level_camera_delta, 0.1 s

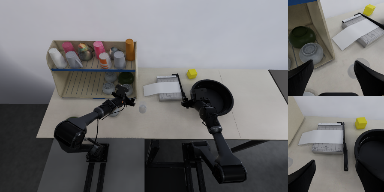R 301 774 455, -13 65 75, 99 2 15, 80. L -85 837 507, 39 61 69, 86 2 -50, 81. Camera 1017, 2 86 52, 100 -2 0

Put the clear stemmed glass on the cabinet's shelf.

R525482495501509499501 L535518481499513499499
